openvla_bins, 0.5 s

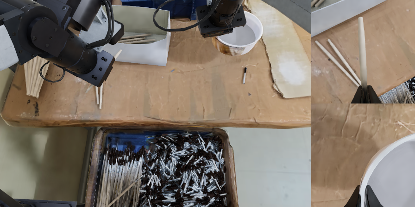R 155 -189 581, 9 11 99, 98 -19 -6, 6. L -123 -74 497, 15 9 99, 87 46 -17, 6. Camera 553, -2 -39 -92

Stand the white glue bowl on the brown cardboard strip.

169 136 129 128 127 127 0 132 86 121 126 145 176 0
